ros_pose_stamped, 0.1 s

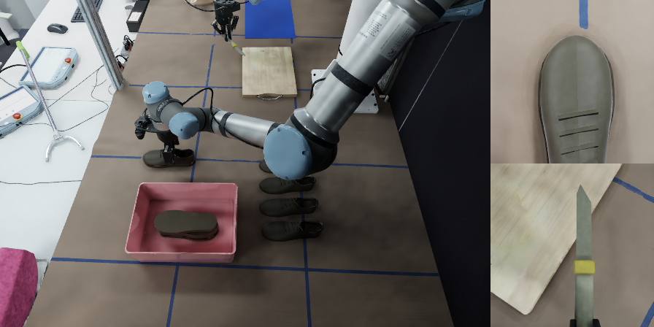R 514 -234 98, -14 22 -97, 84 54 0, 17. L 672 402 45, -1 0 -100, -1 -100 0, 87. Camera 382 1123 1031, 2 -57 -82, -100 -3 -1
right_pose: {position: {x: 0.5138, y: -0.2344, z: 0.0982}, orientation: {x: -0.477, y: -0.869, z: -0.062, w: 0.114}}
right_gripper: {position: 0.0173}
left_pose: {position: {x: 0.6722, y: 0.4019, z: 0.0452}, orientation: {x: 1.000, y: -0.003, z: -0.003, w: 0.001}}
left_gripper: {position: 0.0875}

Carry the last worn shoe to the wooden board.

right_pose: {position: {x: 0.5139, y: -0.2346, z: 0.0982}, orientation: {x: -0.477, y: -0.869, z: -0.062, w: 0.114}}
right_gripper: {position: 0.0003}
left_pose: {position: {x: 0.6712, y: 0.4009, z: 0.0208}, orientation: {x: 1.000, y: -0.004, z: -0.003, w: 0.001}}
